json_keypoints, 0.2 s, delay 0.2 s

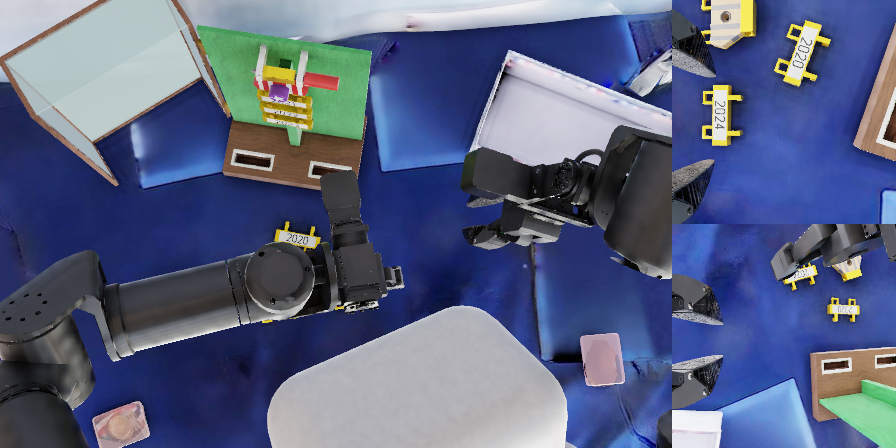R 320 -181 127, 13 36 -92, 94 -35 0, 32. L 256 -9 29, 0 -2 -100, 1 -100 2, 82. Camera 151 33 1132, 18 -3 -98, -15 -99 0
{"right": {"points": [304.3, -223.6, 237.8, 296.1, -171.9, 126.8, 344.5, -189.8, 126.9]}, "left": {"points": [255.7, -6.4, 148.5, 256.6, -59.4, 29.4, 255.6, 42.4, 27.7]}}

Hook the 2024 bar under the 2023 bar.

{"right": {"points": [304.3, -223.6, 237.9, 295.5, -171.6, 126.9, 345.3, -190.0, 127.0]}, "left": {"points": [255.7, -4.9, 125.8, 256.2, -57.7, 6.7, 255.5, 43.8, 4.9]}}
